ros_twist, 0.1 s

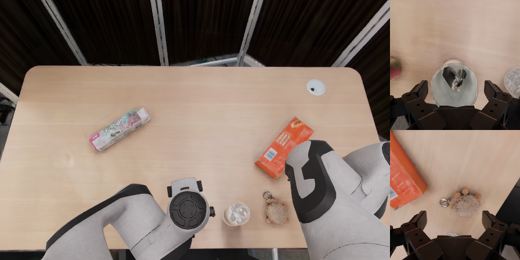R 267 -398 135, -5 17 -98, -96 -28 0, 85. L 227 -74 78, 0 -1 -100, 11 -99 1, 85. Camera 191 -74 890, 37 -4 -93, -7 -100 2

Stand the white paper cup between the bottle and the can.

right_twist: {linear: {x: 0.000, y: 0.000, z: 0.000}, angular: {x: 0.00, y: 0.00, z: 0.00}}
right_gripper: {position: 0.085}
left_twist: {linear: {x: -0.005, y: -0.002, z: 0.207}, angular: {x: 0.00, y: 0.00, z: 0.00}}
left_gripper: {position: 0.085}
